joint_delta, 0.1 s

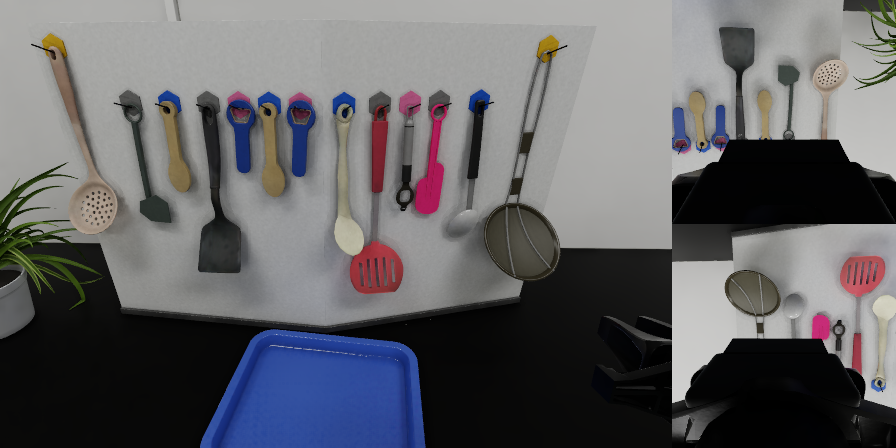R joints -1 34 -36 2 20 -1, 239 -306 312, 98 -6 -20, 7 100 2, 30. L joints 1 31 -37 -2 20 2, 230 299 338, 99 0 -11, 0 100 0, 38. Camera 1 -12 549, 90 -4 -43, -5 -100 0

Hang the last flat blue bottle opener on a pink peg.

R500500500500500500501 L498529506510501492499
